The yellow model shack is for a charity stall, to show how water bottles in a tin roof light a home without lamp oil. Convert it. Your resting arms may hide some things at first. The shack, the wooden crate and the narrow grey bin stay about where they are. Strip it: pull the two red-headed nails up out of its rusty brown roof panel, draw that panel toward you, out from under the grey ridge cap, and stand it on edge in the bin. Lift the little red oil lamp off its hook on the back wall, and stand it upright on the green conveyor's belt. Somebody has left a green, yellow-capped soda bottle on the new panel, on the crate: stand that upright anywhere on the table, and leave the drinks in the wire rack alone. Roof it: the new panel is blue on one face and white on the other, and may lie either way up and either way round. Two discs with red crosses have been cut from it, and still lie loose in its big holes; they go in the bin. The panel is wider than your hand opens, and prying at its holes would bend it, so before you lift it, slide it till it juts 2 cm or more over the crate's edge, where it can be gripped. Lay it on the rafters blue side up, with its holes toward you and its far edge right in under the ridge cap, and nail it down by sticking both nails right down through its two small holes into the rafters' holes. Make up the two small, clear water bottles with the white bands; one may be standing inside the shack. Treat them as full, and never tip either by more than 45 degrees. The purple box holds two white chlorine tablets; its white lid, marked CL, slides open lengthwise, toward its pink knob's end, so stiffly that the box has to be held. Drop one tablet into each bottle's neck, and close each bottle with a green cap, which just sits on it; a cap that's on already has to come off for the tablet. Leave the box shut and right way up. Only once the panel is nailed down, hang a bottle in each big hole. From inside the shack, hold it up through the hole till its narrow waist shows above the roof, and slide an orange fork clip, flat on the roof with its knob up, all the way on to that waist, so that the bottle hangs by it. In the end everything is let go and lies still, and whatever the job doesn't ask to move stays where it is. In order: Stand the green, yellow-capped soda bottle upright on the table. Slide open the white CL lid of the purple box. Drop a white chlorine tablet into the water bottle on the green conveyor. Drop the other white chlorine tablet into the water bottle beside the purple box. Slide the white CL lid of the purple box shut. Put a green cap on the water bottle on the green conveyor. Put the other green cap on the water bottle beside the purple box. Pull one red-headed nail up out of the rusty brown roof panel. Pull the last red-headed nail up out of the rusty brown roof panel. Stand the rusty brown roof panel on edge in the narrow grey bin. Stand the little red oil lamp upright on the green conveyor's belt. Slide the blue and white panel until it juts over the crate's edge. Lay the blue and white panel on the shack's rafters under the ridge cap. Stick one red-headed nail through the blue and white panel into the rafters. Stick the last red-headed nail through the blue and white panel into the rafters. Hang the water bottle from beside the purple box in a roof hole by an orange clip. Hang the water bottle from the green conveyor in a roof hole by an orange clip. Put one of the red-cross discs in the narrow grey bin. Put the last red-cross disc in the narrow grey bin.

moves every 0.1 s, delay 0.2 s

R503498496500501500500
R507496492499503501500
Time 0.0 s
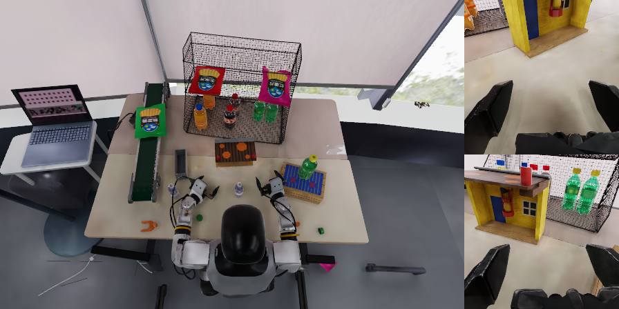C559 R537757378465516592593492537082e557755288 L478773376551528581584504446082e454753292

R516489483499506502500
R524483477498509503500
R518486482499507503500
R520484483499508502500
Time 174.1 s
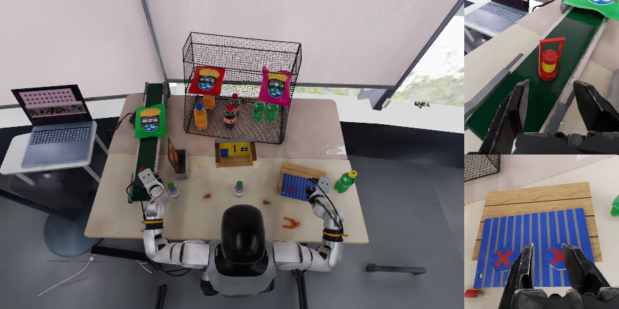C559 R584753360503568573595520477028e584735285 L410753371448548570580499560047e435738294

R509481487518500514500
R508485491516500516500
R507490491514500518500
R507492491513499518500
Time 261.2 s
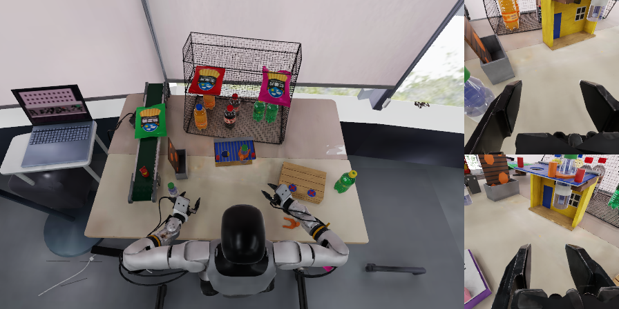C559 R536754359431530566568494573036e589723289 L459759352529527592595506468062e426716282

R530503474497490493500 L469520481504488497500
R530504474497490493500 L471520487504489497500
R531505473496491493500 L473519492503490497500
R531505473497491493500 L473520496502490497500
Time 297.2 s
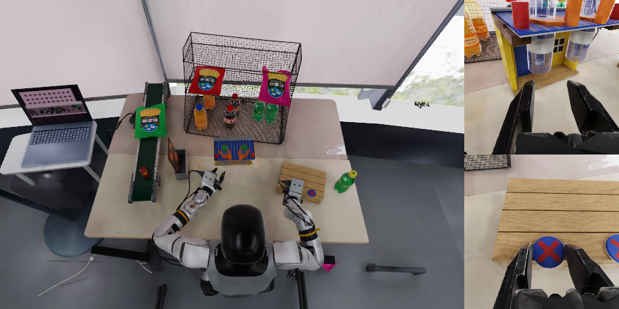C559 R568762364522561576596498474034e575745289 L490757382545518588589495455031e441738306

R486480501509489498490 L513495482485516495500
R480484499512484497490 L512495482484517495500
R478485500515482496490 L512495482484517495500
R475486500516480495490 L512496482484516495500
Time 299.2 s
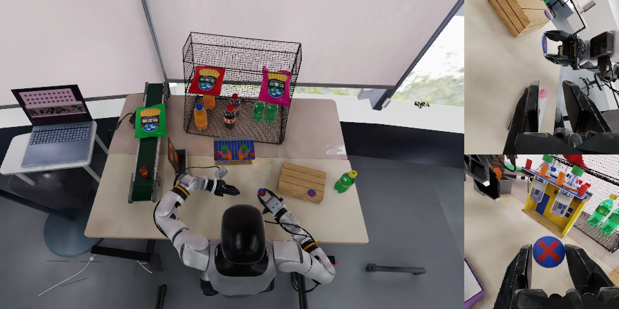C559 R530755356439517578570465562034e580740278 L510750353594533491520426436023e444723321

R483492494508487498490 L500497502
R486492495507489499490 L500497502
R488492496507490499490 L500497502
R489492496507491500490 L500497501
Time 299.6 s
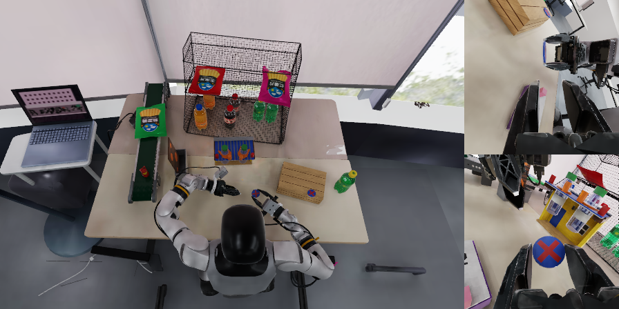C559 R524755354428513568557457570034e580741282 L510751353594533490519425436023e444723322

R490491496506493500490 L500497501
R490491496505493500490 L500498501
R490491497505493500490 L500498501
R493491498505494501490
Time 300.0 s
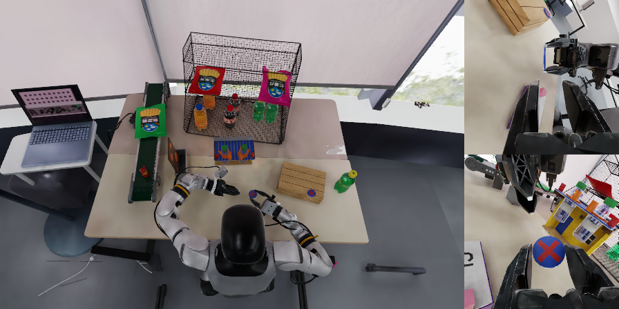C559 R521755353423512562551452572034e579741284 L510750353594533490520425436023e444722322

R496492498504497501490
R497492498503498501490
R497492499503498502490
R497491499503498502490
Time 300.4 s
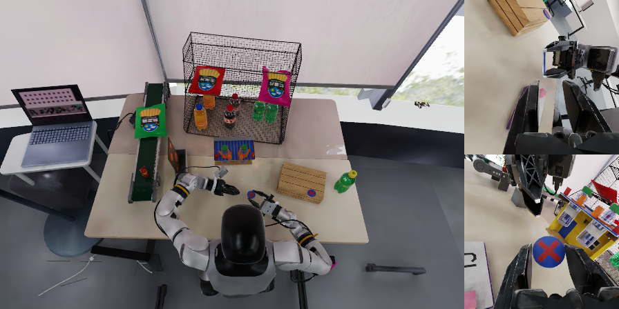C559 R520755352420512559547450573034e579741285 L510750353594533490519425437023e444722322

R498491499503498502490
R498493500
R499494500
R500496501
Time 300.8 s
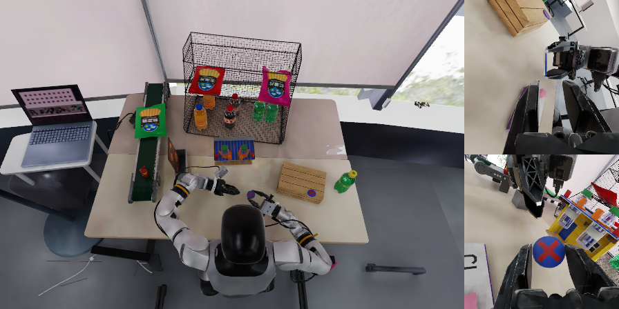C559 R519754352419510558546450573034e579741285 L510750353594533490519425436023e444722322

R500498500
hold
hold
hold
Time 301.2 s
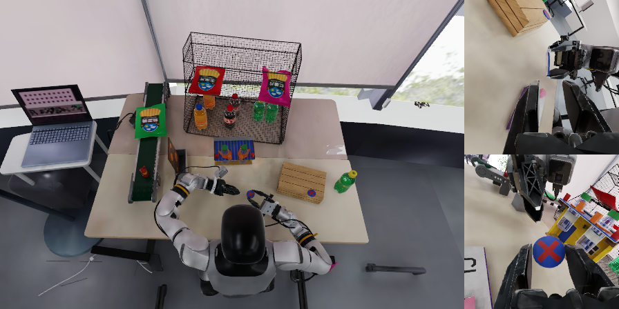C559 R519753352419509558546449573034e579741285 L510750353594533490519425436023e445722322

hold
L502501500
L504501500
L509503499
L514504498
L516505498
L515505499
L512505499499499499500
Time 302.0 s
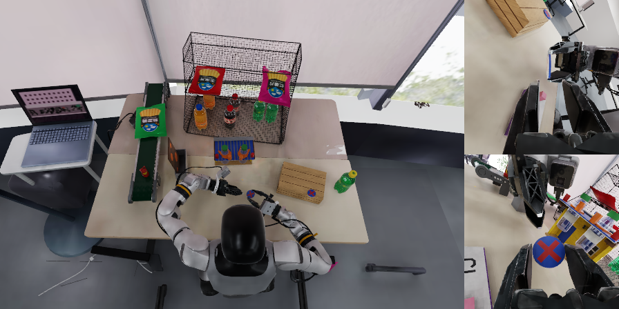C559 R519753352419509558546449573034e579741285 L513751353594533490520425436023e446723323

L510505500
L508504500
L509504500
L508504500
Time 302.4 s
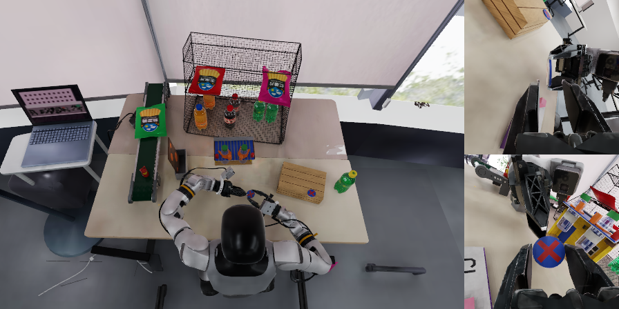C559 R519753352419509558546449573034e579741285 L517752352594532490519425437023e448725323

L507504500
L506504500
L504503500
L502502499
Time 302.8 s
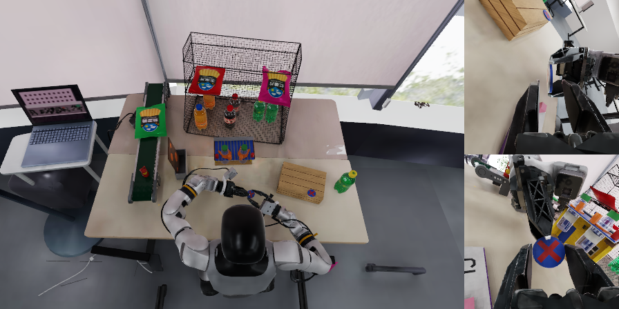C559 R519753352419509558546449573034e579741285 L520753352594532491519425436023e449726324

L501502499
L501502499
L501502499499500500476
L501502499499500499476
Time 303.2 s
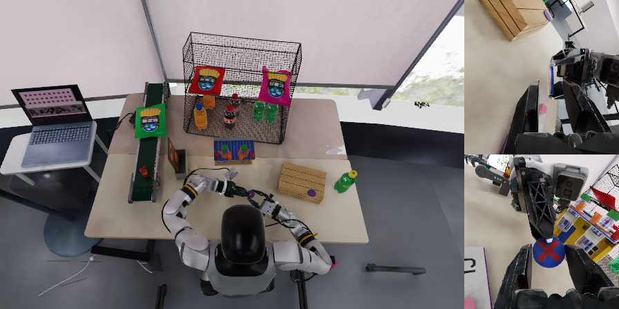C559 R519753352419509558546449573034e579741285 L520753353594532491520425437023e450726324

L501502499499500500489
hold
hold
hold
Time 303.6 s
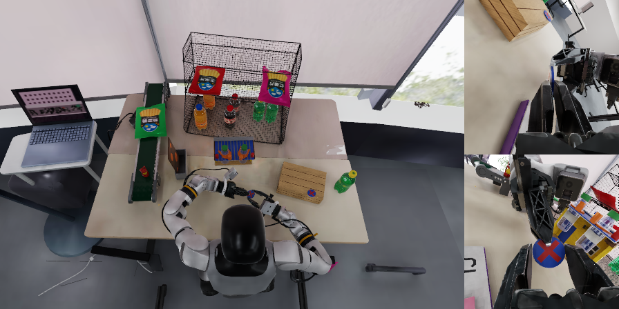C559 R519753352419509558546449573034e579741285 L520753353594532491519425437003e450726324

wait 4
R500499500500500500514
R500499500500500500512
R500499500500500500510
L498499502
L498499502
L498499502
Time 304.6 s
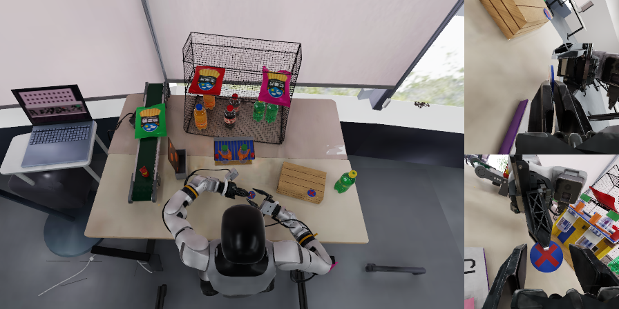C559 R519752352419508558546449573045e579741285 L521753352594532490519424438003e450727324

L499499502
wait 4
R502500499 L496499503501498501497
R504500497 L491498505501496502497
R509499493 L482497509501491504497
R513498489 L476496511501487506497
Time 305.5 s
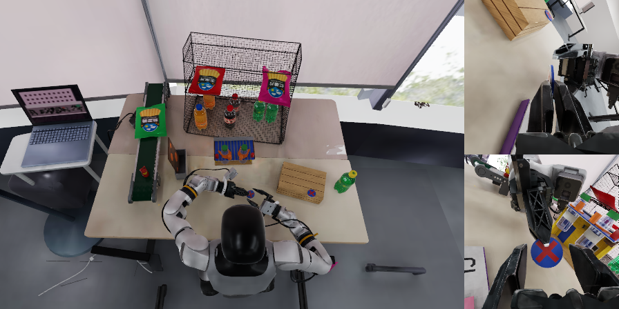C559 R519753352419509558546449573045e580741285 L519753353594533492521425437003e449726324

R516496488 L470494514501485507497
R518496488500501501500 L469493515501484508497
R512496492 L479495510500489505497
R514497496499505502500 L479494510500488505497
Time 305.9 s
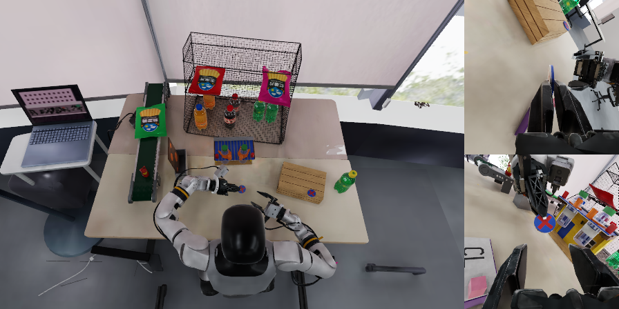C559 R524753349419510558546450573045e582738282 L509752359591541509538429440003e443724320

R518497497497508503500 L474495513500486507497e490501488
R516499498497507502500 L477497510500488505497e492504490
R517498501496510503500 L477495511500488505497
R521499504494514504500 L471493515502486507497
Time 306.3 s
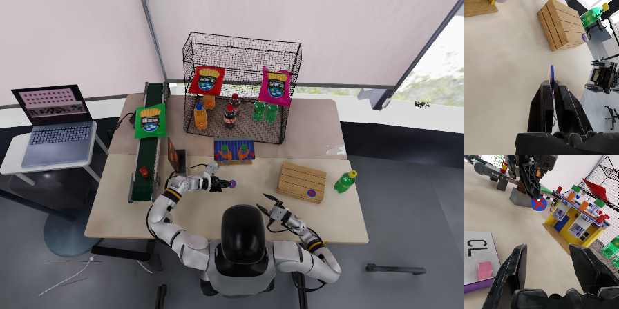C559 R530752347423511562551452572045e583735277 L500751363584549524553434447003e438721316

R518501503494511503500 L477495511500489506497
R519500504494512504500 L477497511500488506497
R523500504493515504505 L472497513500485507497e496504493
R518501502494512503500 L476497511501488505497e498507494
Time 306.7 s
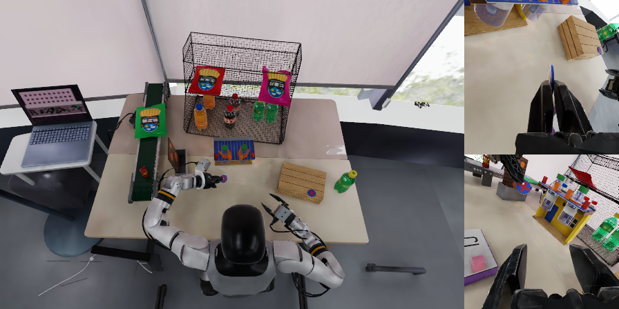C559 R536752347431512571562459567045e584732274 L491749368576554537565439455003e436721313

R519500504494513503500 L476494512501488506497
R523501504492515504500 L469494516502485508497
R519502503493512503500 L474497512500488506497
R520501503493513503500e499496491 L475497511501487506497e500506497
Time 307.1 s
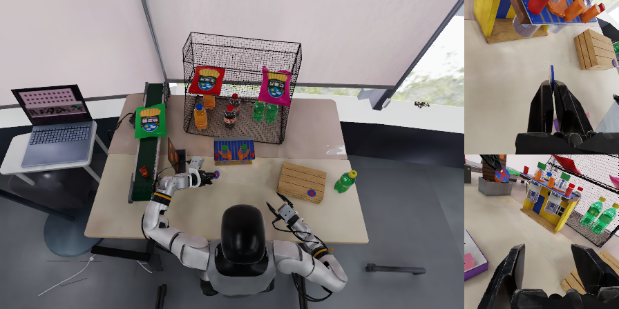C559 R542752349442516580573467559049e585729271 L482748372564559548576446465003e435721312

R523502504492515503500e498496490 L471498513501484508497e501509498
R529503503490519504500 L469500512501481510497
R530502504490519504500 L471501510502480510497
R530502504490519505500 L478504506501480509497
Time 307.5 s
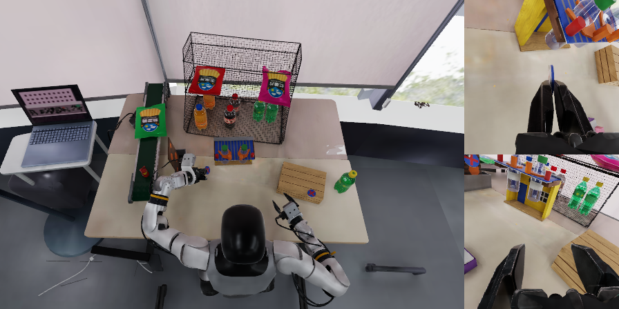C559 R550753350456522587584475549049e585727267 L472747377549564560586454479003e434723311

R530503504490519504500 L481504505502480509497e506520497
R531503503490520504500 L482502504503480510497
R531504503490520504500 L480504503503480511497
R531503502489520505500 L480504503503480511497
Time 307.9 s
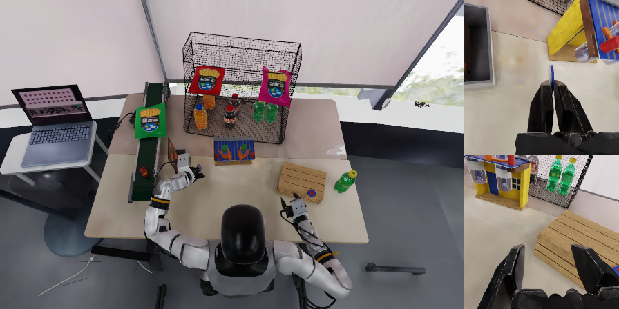C559 R559753352475530592594485531049e585724266 L464749379525567569594465500003e435727309

R531504502489519505500 L480505503502480511497e513519502
R532503502489519504500 L479507503501480512497e516520504
R532504502489520504500 L478506502502480512497
R530503501490519504500 L475505501502480513497
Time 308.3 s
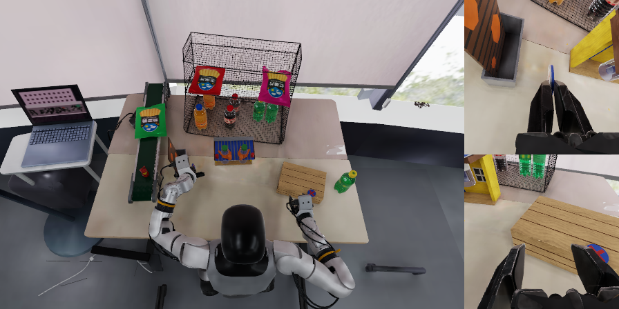C559 R569754353494541591599493510049e587721267 L459750381501567574594475521003e438732309

R527503501491517503500 L481505501502482511497
R524503500493514502500 L486505501501486509497
R522503500494512502500 L489504501501489508497
R519503500495510501500 L490504500500491507497
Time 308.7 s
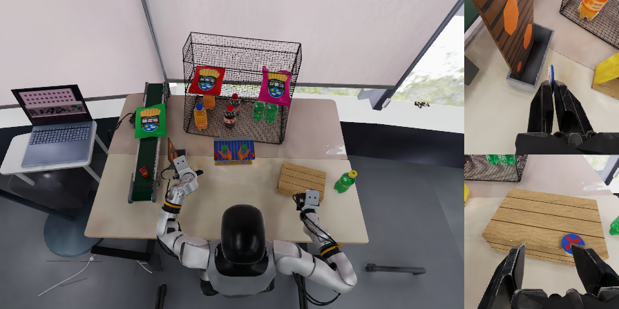C559 R577754354509551586600498491049e588720270 L452751382477564573590485542003e442736311

R517501500496509500500 L492505500500493506497
R516501500496508500500 L494504500500494505497
R515501500497507500500 L495503500500494505497e507506502
R515500500497507500500 L495503500500494505497
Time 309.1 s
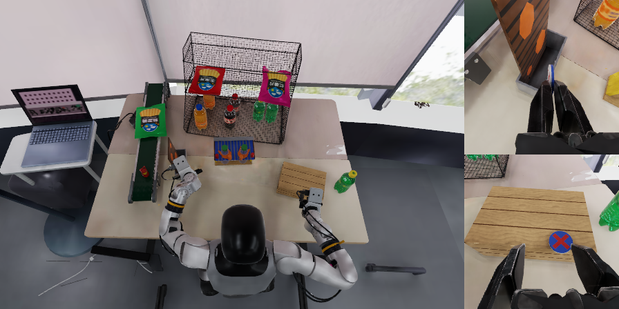C559 R582755354516556581598500481049e589719272 L448752382466562570586490551003e444738312

R515500500497507500500 L494503499500494505497
R512500500498505499500 L494501499500496504497
R510500500499504499500 L498501499500498503497
R508500500
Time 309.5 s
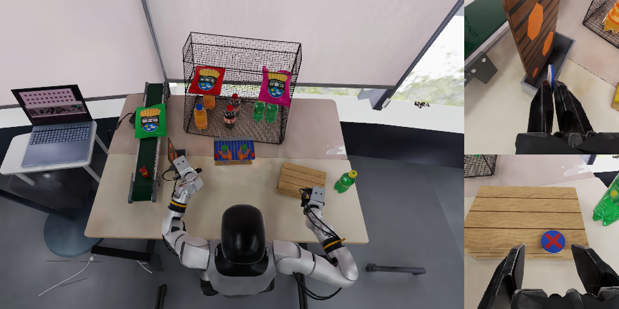C559 R584755355520559578597501475049e589718274 L447753382459561568582492557003e446739312

R507500500
R507500500 L502501500
R506500499 L502501500
R505500499
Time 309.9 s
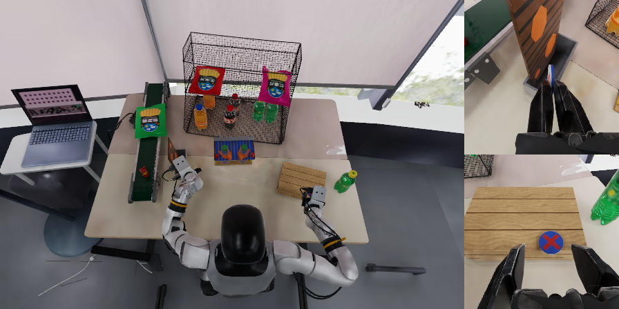C559 R585755355521560577596501473049e589718274 L446753382457560567581493558003e446739312

R503500500
R502499501
R502499501
hold
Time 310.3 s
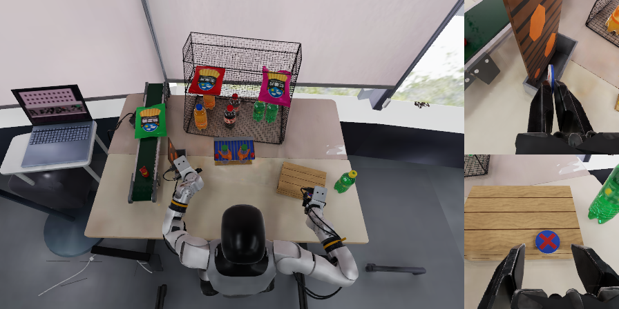C559 R586755354522560577596500472049e589718274 L446753382457560567582494557003e447739312

hold
hold
hold
L500502501
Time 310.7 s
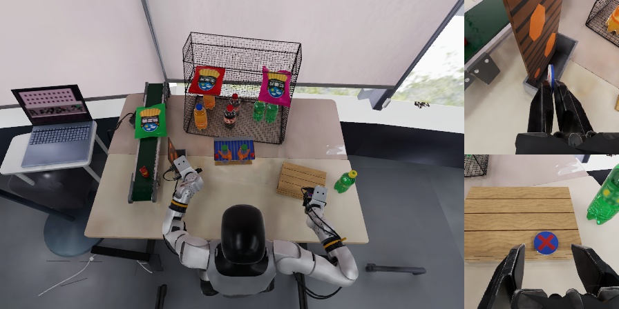C559 R587755355523560577596500472049e589718274 L446753382457560567582495557003e447739312

L499503502
L497508504
L495511506
L493514507
L493516508
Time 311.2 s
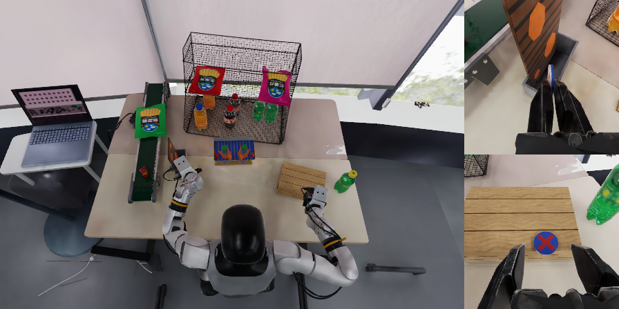C559 R587755355523560577596500472049e589718274 L446754383456560568582495557003e447739313

L493516508
L494515507
L495511506
L496508505
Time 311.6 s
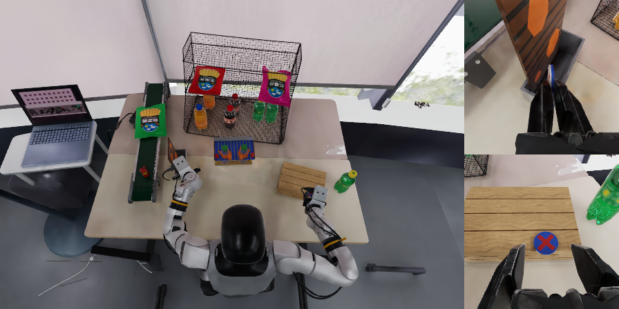C559 R587755355523560577596500472049e589718274 L444759386456560567582495558003e447739313

L497507505
L497507505
L497506505
L497505504
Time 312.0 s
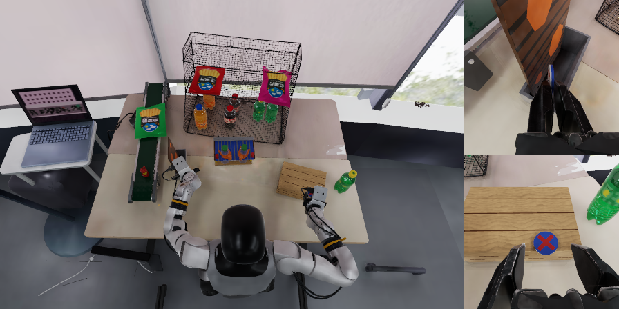C559 R587755355523560577596500472049e589718274 L442762387456560567581495558003e448739313

L498504504
L499502503
hold
hold
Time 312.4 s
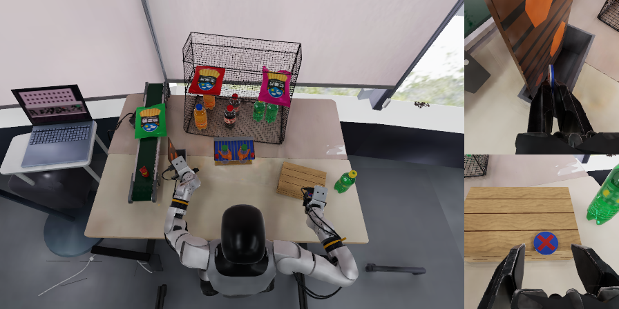C559 R587755355523560577596500472049e589718274 L442764388456560567581495558003e448739313

hold
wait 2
L500500500500500501514
L500500500500500501507
hold
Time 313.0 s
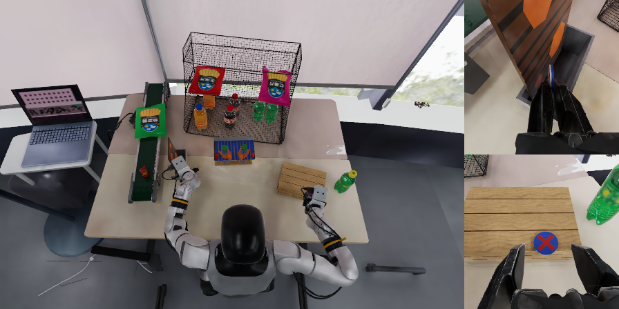C559 R587755355523560577596500472049e589718274 L442764389456560567581495558004e448739314

hold
hold
hold
hold
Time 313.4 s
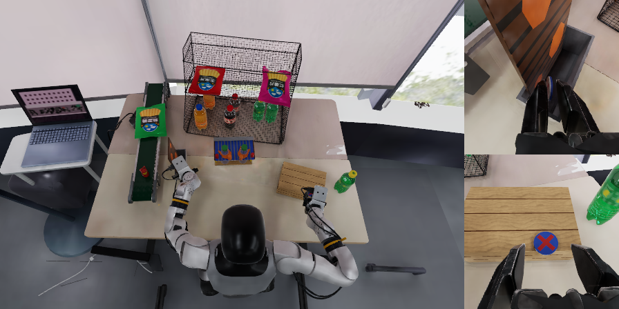C559 R587755355523560577596500472049e589718274 L442764389456560567582495558010e448739314

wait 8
R500501501 L501498498
R500503503 L501496497
R501508506 L504491495
R502513508499499500500 L505488492
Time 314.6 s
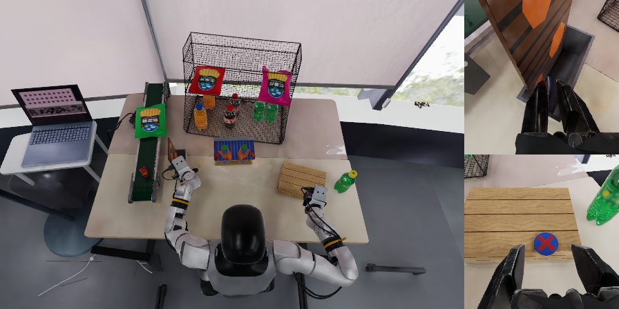C559 R587755355523559577596500472049e589718274 L442764389456559567582496558010e448739314

R503516507 L505485490
R503516505 L504484489
R502515503 L504486490
R500511501 L503491494
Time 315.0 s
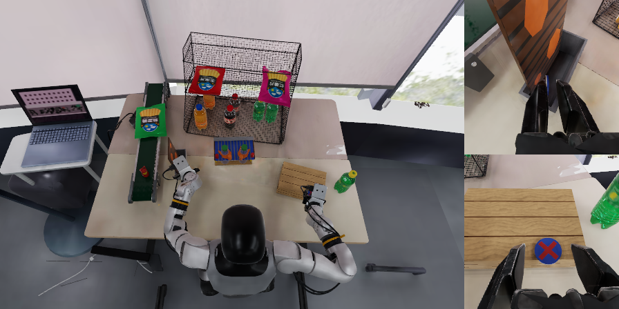C559 R587758358522559578596499473049e589720277 L443759387455559567581496558010e448739313

R500509500 L502494495
R499507500 L501494495
R499507500 L502492494
R499507500 L501493494
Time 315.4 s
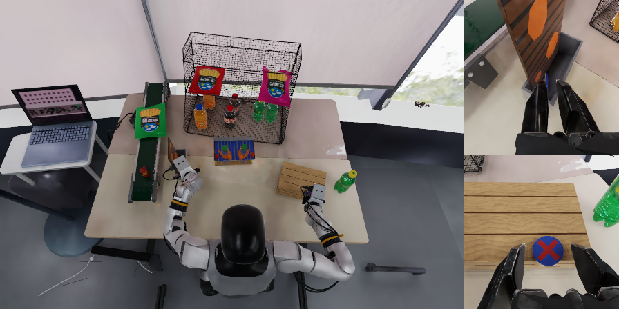C559 R588761359523560577596499473049e589722278 L445756385455559567581496558010e447739313

R499506500 L501495496
R499505500 L500496496
R499506499 L500496495
R499506498 L501496497
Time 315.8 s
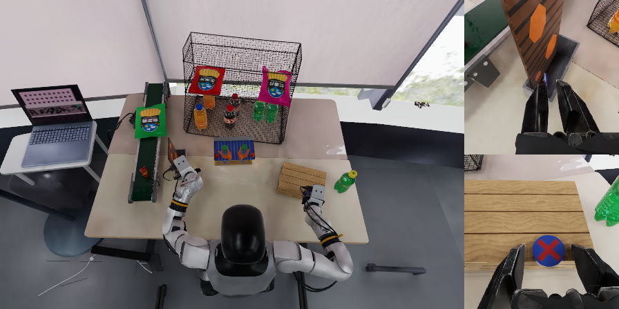C559 R588762359523559577596499473049e589723279 L445754383455559568581495558010e447739313

R499506498 L500499498
R498506497 L499500498
R498506497
R498506497498499500460
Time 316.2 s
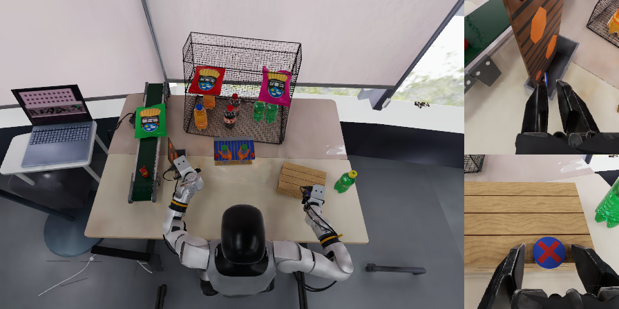C559 R588762360523558578596499473049e589723279 L446753383455559567581495558010e447739313

R498506497498499500460
R500505497498500500464
R500505496498500500466
R500505497498500500466
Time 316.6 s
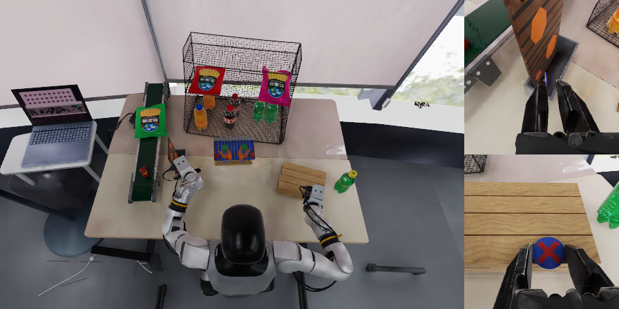C559 R587762360522558579596500474034e589724279 L446753382456559568582495558010e446739312

R500504497498500500466
R500504498
R500504497
R500504497
R500504497
R500503498
R500503498
R500503498
R500502499
R500503498
R500503498
R500502499
R500502498
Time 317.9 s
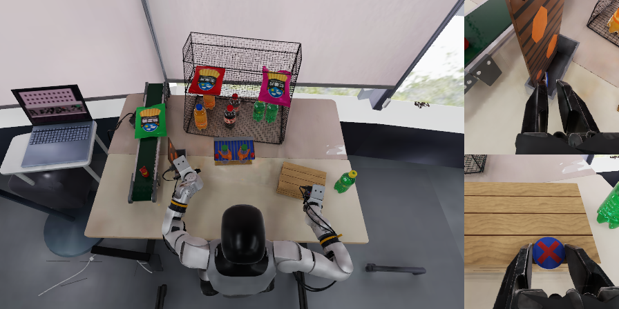C559 R587762360522558579596500473034e589724279 L446753382456559567582495558010e446739312

R500502499
R500502499
R500500499 L501500499500501499500
R500497499 L503500498500503498500
R500493499 L507500496499509495500
R500488499 L510499494499514493500
R498482501502499500490 L513498492498518491500
R496477504504498500490 L516498491498520489500
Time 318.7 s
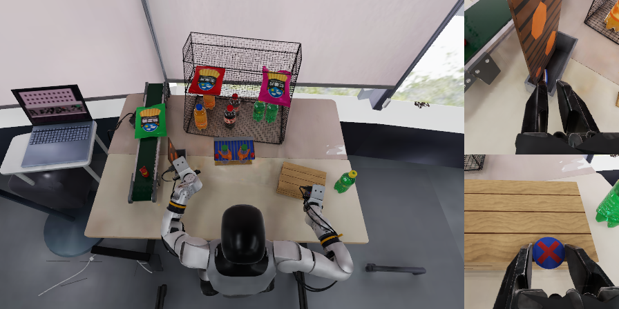C559 R588762359522560577596498474034e589723278 L446753381461561569584494553010e445739311

R487477506508493499490 L517498490498520489506
R479475509512489498490 L518499489498520488506
R471475511517484497490 L518498489499521488505e494500491
R466476511518481496490 L517498489499521489500e496500493
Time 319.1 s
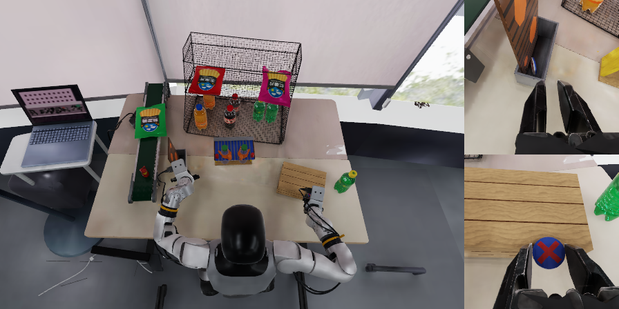C559 R586762356520563575597497477034e589720277 L451753378485566573593485533014e440737306

R463478510519479495490 L516498489498520489500
R461480508519478495490 L514499489497520489500
R460481507519478496490 L513500488497520489505
R459481505518478496490 L514500488497520488505
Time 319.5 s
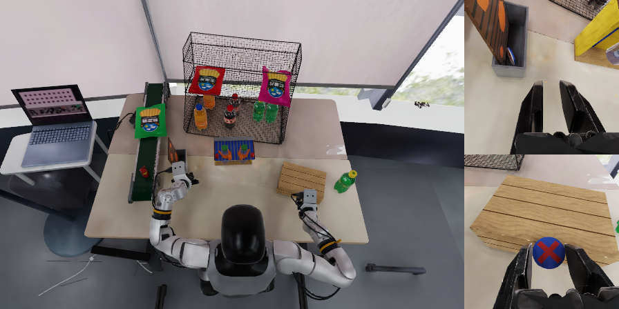C559 R576760356505552585600494497034e588722273 L457752374512567573596473510017e437736304

R459481504517477496490 L514500488497519489500
R458481504518477496490 L515501488497518490500
R458482503518477496490 L521500488497519490500
R459483502517478496490 L526499488498519490500
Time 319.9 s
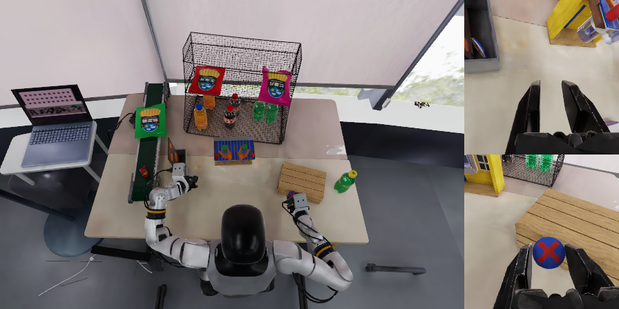C559 R563759356485541590597489521034e587725272 L463752370539566565591460487021e435733303

R459484501517477496490 L530500487497519490500
R458484500517477496490 L534501486497519490500
R458485499516477496490 L537501486496519490500
R458485497516477496490 L537502486496519490500e502494509
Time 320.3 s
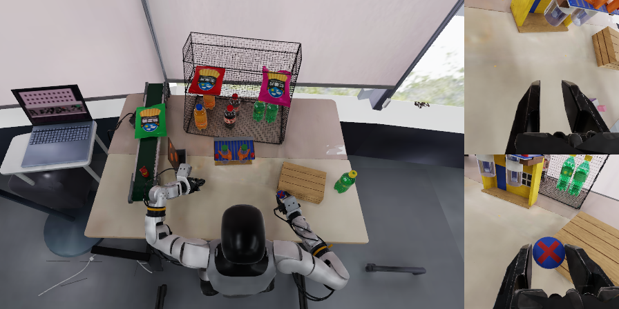C559 R551757355465529589588479542034e586729273 L472751366560561552580449468021e435732305

R458485497516477497490 L536502487496520489500e502493510
R458486496515477497490 L536502487497520489500
R458487495515476497490 L536502488497519490500
R459487494515476497490 L537501487497519490500
